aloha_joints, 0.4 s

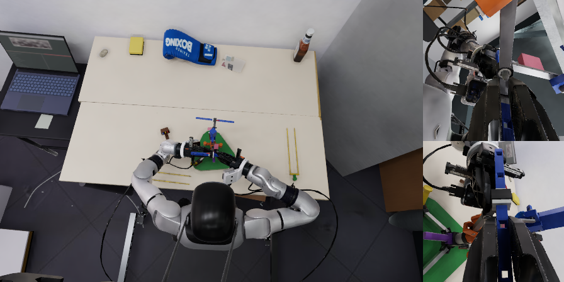R joints -36 -77 25 -53 18 16 20, 237 -12 215, 45 85 -27, 51 0 86, 10. L joints -60 51 -83 24 103 71 62, 251 24 195, -13 -97 21, 83 1 56, 7. Camera -13 14 1079, 33 1 -94, 6 -100 1
[-1.055, 0.888, -1.447, 0.424, 1.795, 1.247, 1.074, 0.09, -0.626, -1.346, 0.431, -0.930, 0.319, 0.278, 0.346, 0.12]

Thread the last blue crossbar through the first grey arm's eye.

[-1.049, 0.871, -1.439, 0.435, 1.769, 1.243, 1.108, 0.27, -0.620, -1.351, 0.425, -0.921, 0.320, 0.255, 0.352, 0.27]
